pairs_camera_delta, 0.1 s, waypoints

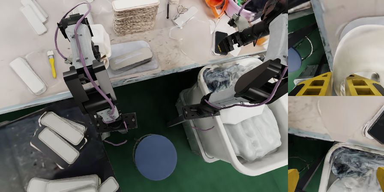R 398 -244 674, -23 0 97, 87 -44 21, 93. L -225 -137 680, -6 34 94, -13 -93 33, 14. Camera 769, 8 -29 -95

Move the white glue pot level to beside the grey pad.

R: position x=+1 y=+0 z=+0 rotation rx=+0.1 ry=+0.4 rz=+0.2 grip=+1 | L: position x=-52 y=-21 z=-8 rotation rx=+6.9 ry=-0.7 rz=+1.9 grip=-14
